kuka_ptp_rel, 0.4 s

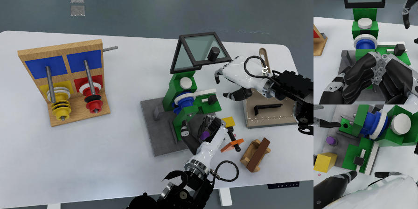R joints 89 -31 -32 87 -82 -12 -21, 456 -135 176, 5 31 -95, 85 48 20, 33, tips -34 97 197, -38 155 216, -44 110 161, -64 116 153, -85 122 146. L joints -22 -5 -17 -86 -127 -33 3, 357 -44 150, 78 16 -61, 19 -98 -2, 60, tips 39 96 193, 41 186 204, 46 120 151, 68 124 144, 89 128 137. Camera 146 195 762, 39 -19 -90, -7 -98 18

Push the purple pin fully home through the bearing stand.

R: PTP_REL {A1 -2.87, A2 -3.12, A3 4.59, A4 -3.86, A5 12.71, A6 3.89, A7 7.67}
R: GRIP(38.0)
L: GRIP(65.3)
